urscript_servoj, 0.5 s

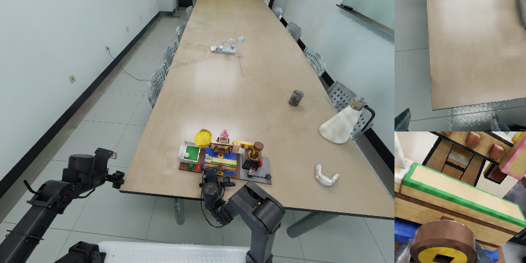R joints 40 105 25 59 53 -7, 361 -185 56, 94 -25 -24, -14 -91 39, 52. L joints -9 54 56 -48 2 4, 269 251 203, 66 -15 -73, -24 -97 -2, 67. Camera -64 -69 820, 67 0 -74, 2 -100 2
servoj([0.6926, 1.8343, 0.4434, 1.0283, 0.9191, -0.1287]) # right
rq_move(105) # right
servoj([-0.1616, 0.9413, 0.9853, -0.8409, 0.0376, 0.0750]) # left
rq_move(58) # left

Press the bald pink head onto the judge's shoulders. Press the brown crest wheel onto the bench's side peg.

servoj([0.6776, 1.8481, 0.4609, 1.0324, 0.9019, -0.1302]) # right
rq_move(226) # right
rq_move(55) # left
